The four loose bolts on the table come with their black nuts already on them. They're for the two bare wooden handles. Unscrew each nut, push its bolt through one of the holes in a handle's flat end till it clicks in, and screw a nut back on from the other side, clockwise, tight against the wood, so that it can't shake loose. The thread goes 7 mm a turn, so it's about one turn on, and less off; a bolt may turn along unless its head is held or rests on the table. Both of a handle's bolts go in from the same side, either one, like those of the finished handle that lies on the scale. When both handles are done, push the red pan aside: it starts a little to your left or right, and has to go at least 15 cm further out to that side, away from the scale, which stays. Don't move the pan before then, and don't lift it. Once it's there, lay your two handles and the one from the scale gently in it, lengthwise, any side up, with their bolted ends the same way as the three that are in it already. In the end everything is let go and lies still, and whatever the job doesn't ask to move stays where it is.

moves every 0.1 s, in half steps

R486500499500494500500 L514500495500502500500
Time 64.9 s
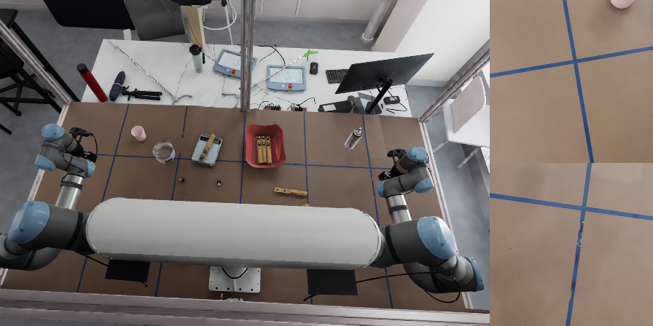C565 R697851387507600499599494509088 L296841408499600506598502479088

R470500501500488500500 L527500489500504500500
R426500501498468502500 L570500474500510500500
R386500500498452502500 L607500460498516500500
R337500499496432504500 L652500444498524502500
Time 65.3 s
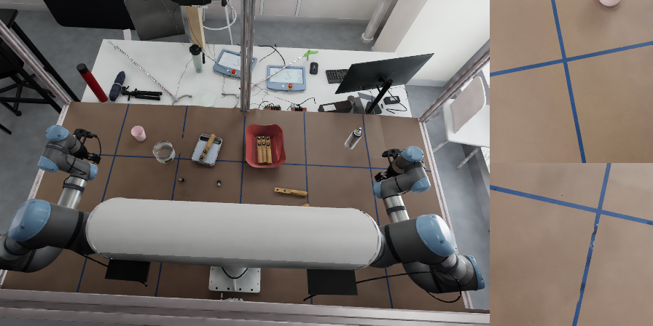C565 R690851387506600499598494520088 L304841406500600505597502475088

R301500498496418504500 L684498431498530502500
R277500498496408504500 L708498423498534502500
R263498498496402504500 L719498418498534502500
R255498498496400504460 L727498413498536500460
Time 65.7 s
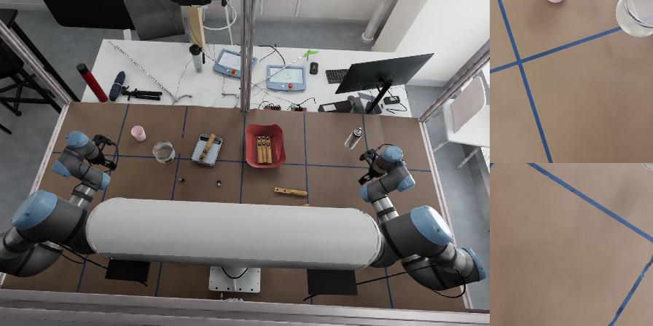C565 R664851387505600499584496554088 L327841397499600504593502462088

R251498499496398504460 L729498413498536500460
R251498497497396506460 L731498411498536500460
R251498497499396506490 L731496411498536500490
R251512497499396506460 L731496411498536500460
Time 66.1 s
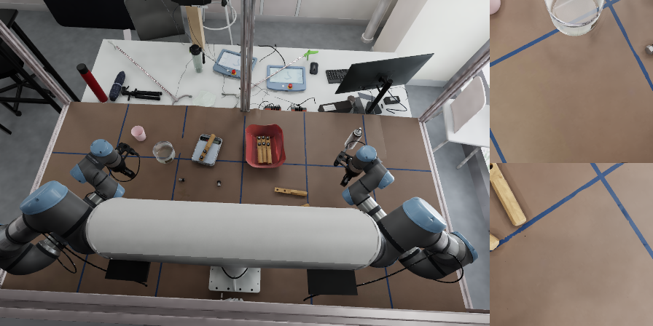C565 R634851388503600499554499584057 L355842387500600503586502449057

R251524497499396506471 L731496411498536500470
R265558495498404504486 L733496410498536500485
R281586496500410504487 L733498410498536500487
R325596496500428504492 L733502410498536500490
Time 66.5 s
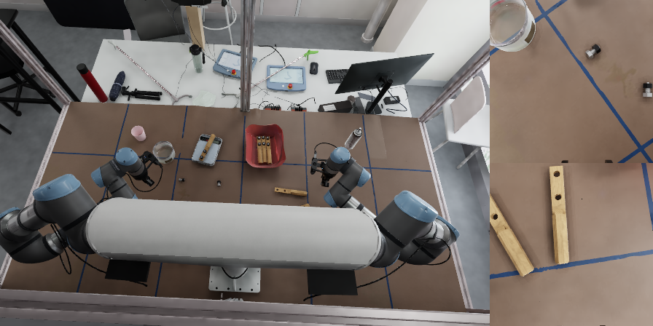C565 R606857387501600500516500599036 L383841376500600502577502436035

R363600496500444502500 L733508410498536500500
R411576496500464502500 L733534410498536500500
R447552497500478502500 L733560410498536500500
R472530499500488500500 L727602413498536500500
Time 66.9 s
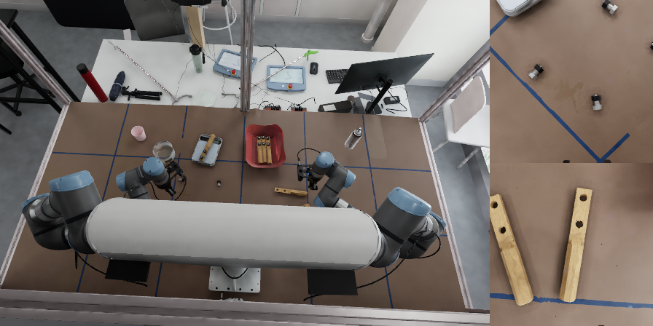C565 R594866387500600500498500600035 L411845366500600501567501425034

R486516499 L721638414498534498500
R492508501 L690648426498530498500
R496504500 L661646437498524498500
L612614456498518500500
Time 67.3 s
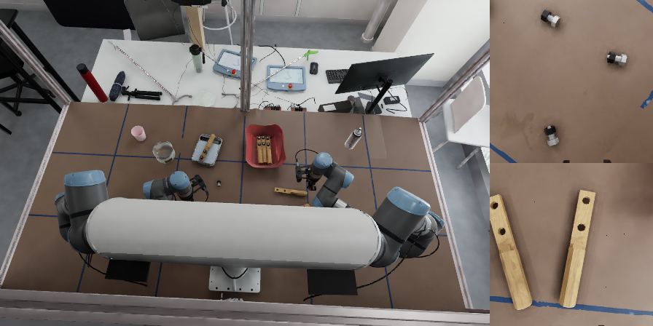C565 R592868387501600500496500600035 L435862357500600500556500417034

L574582471500512500500
L541550482500506500500
L521528492
L512514497
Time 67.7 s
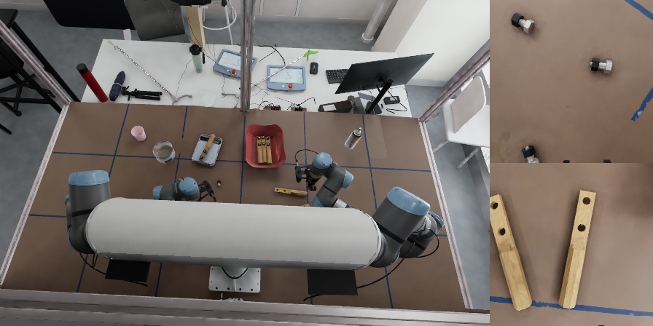C565 R592868387501600500495500600035 L441870354500600500553500415034

L506506499
L504502500
hold
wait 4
R492498503500492500500 L506500499500490500500
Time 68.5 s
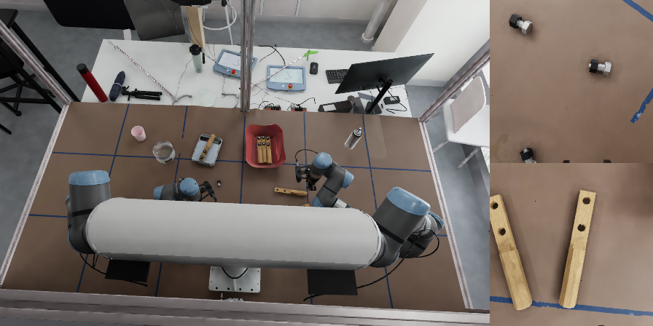C565 R592868387501600500495500600035 L442870354500600500553500415034

R484498503500482500500 L514500499500480500500
R459498512500452500500 L536500495500452500500
R435498518500426502500 L556502493500426500500
R408500524500394500500 L581502489500396500500
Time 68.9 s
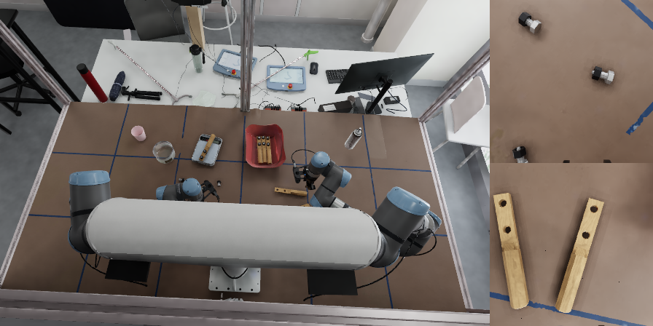C565 R588867388500600500479500598035 L446870353500600500567500426034

R388502528500370500500 L599500487500372500500
R374502532500354500500 L611508486500356500500
R367502534500346500500 L619514485500346500500
R363502535500342500500 L615542485500350500500
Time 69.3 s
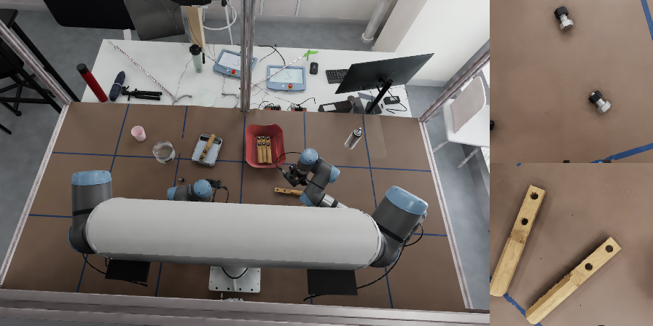C565 R574867392500600500429500570035 L459871352500600500597500474034

R361502535500340500500 L609570486498356500500
R361502535500338500500 L589584488498384500500
R359502535500338500500 L571590489500408500500
R367502534500344500500 L545570492500440500500
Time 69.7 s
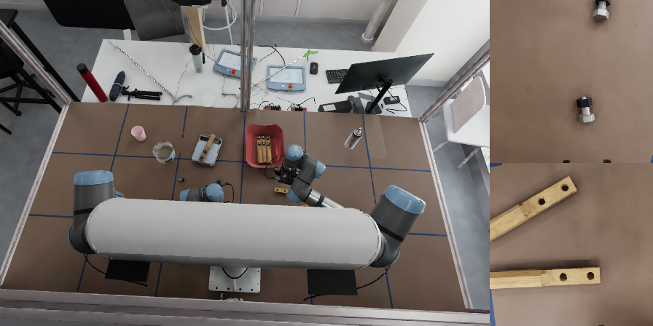C565 R558867397500600500401500511035 L470880350500600500597500526034

R372502532500352500500 L528548495500464500500
R394512526500378500500 L514528497500480500500
R415520520500402500500 L508514499500490500500
R443524511500436498500 L504508500
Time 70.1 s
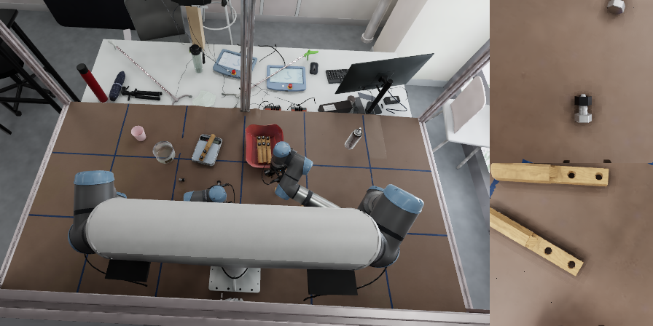C565 R545868400500600500409500458035 L473885350500600500593500537034

R464524505500460498500
R478518502500478500500
R488512501500488500500
R492508501
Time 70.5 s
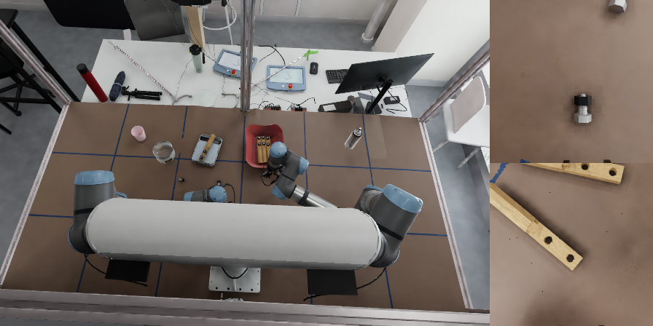C565 R542870401500600500415500447035 L473885350500600500593500538034

R494506499
R494504499
R496504498
R496502498
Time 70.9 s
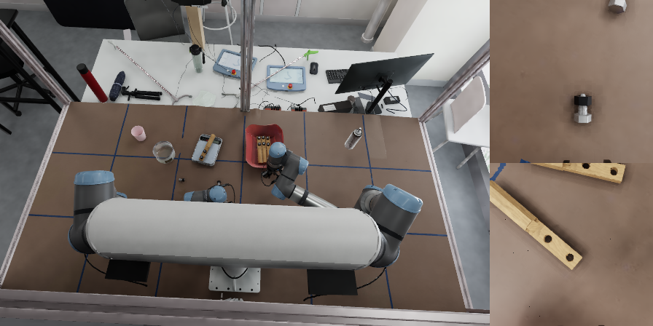C565 R541871401500600500416500446035 L473885350500600500593500538034

hold
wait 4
L493506515
L488512527
L482534542
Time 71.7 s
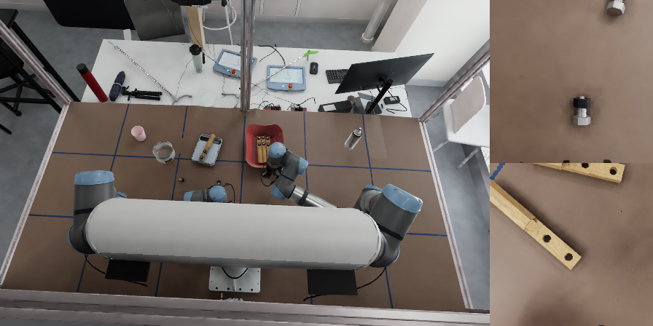C565 R541871401500600500416500446035 L473885351500600501593500537034

L478554550
L482570542
L487580529
L491570517
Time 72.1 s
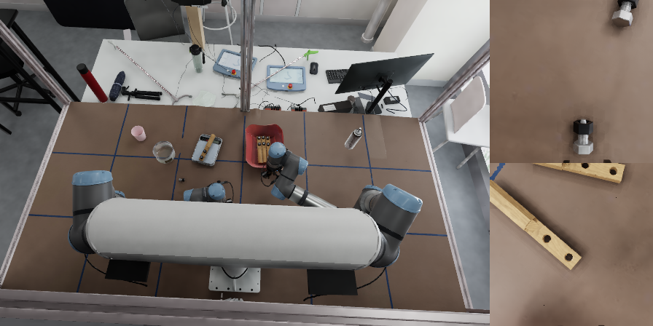C565 R541871401500600500416500446035 L471893356500600501593500537034

L495560509
L496540504
L496526500
L498516500498500500466
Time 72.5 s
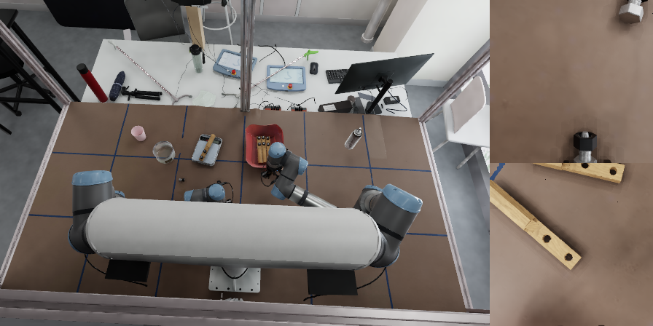C565 R541871401500600500416500446035 L470898357500600501593499537034

L498510498498500500466
L498506498498500500466
L498504498
L500494498500500500475
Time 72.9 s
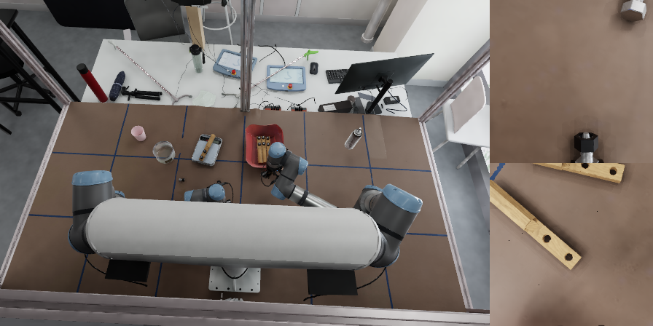C565 R541871401500600500416500446035 L470899357500600500593500537021

L498484500500500500480
L498448500500500500480
L500410500500500500480
L501358506503510492490
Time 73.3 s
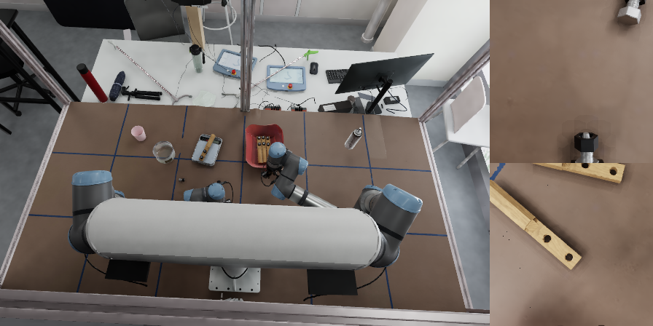C565 R541871401500600500416500446035 L470894357500600500593500537021

L503318508505520484490
L506286518513542465490
L506268524521562448490
L509280531534580433490
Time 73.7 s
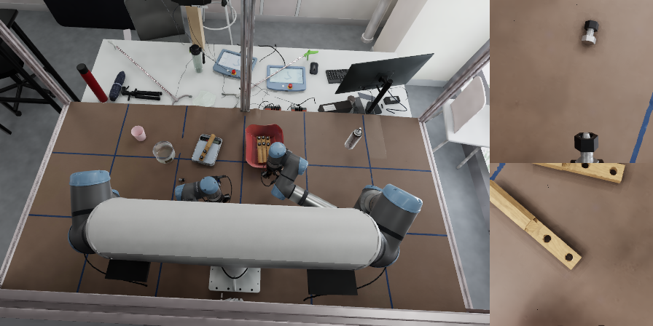C565 R541871401500600500416500446035 L471871359513599503597486522020

L511294537547594421490
R500486500 L514338539563600416490
R500470500 L514376541574602413490
R500426500 L512416541589598414490
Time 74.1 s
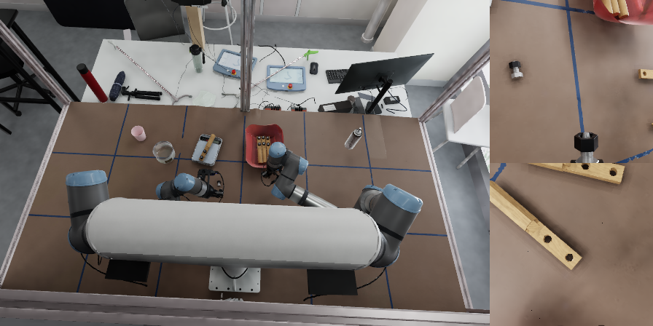C565 R541870401500600500416500446035 L473851363549586511586454477020

R498386500 L510446543599592415490
R498338500 L506466546609580416490
R498302500 L504476546619574415490
R479296494500514500500 L502480546629562416490
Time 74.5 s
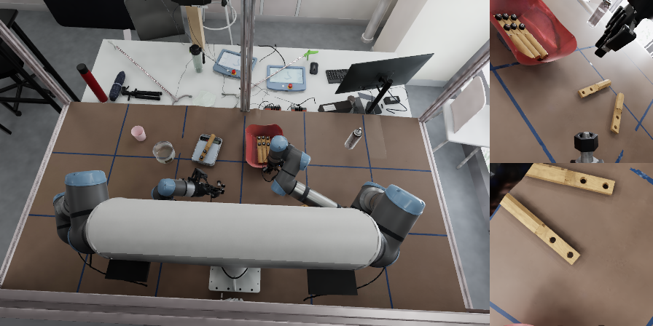C565 R541852401500600500416500446035 L475846369579559518553449432020

R463302487500526500500 L500484544637552415490
R417342473500558500500 L500484540631538422490
R378382463500584500500 L499484536624528426490
R335424451500614500500 L497488528597516443490
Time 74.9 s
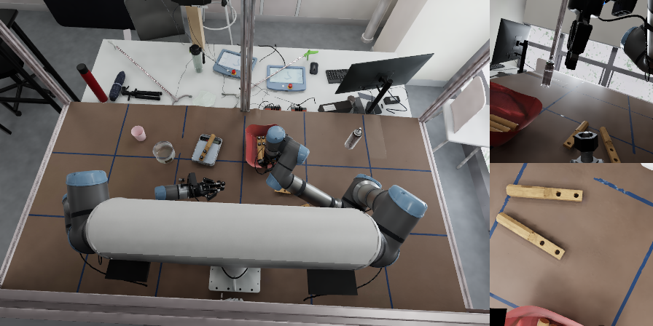C565 R533832399500600500406500465035 L476845374596519521525480405020

R302458440500634500500 L496490520570508457490
R283478433500648500500 L497492512542502474490
R271490431500656500500 L499494508523500486490
R279496432500648500500 L500496504511498493490
